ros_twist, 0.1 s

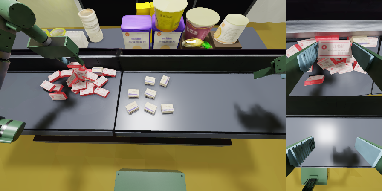R 624 -407 191, 37 0 -93, -1 -100 0, 86. L 766 391 102, 24 -6 -97, -3 -100 5, 68. Base. Head 14 41. Camera 365 32 520, 46 3 -89, 2 -100 -2

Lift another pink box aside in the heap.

right_twist: {linear: {x: 0.000, y: 0.000, z: 0.000}, angular: {x: 0.00, y: 0.00, z: 0.00}}
right_gripper: {position: 0.086}
left_twist: {linear: {x: 0.008, y: 0.003, z: -0.014}, angular: {x: 0.00, y: 0.00, z: 0.00}}
left_gripper: {position: 0.062}
cmd_vel: {linear: {x: 0.000, y: 0.000}, angular: {z: 0.00}}
head: {pan: 0.00, tilt: 0.00}
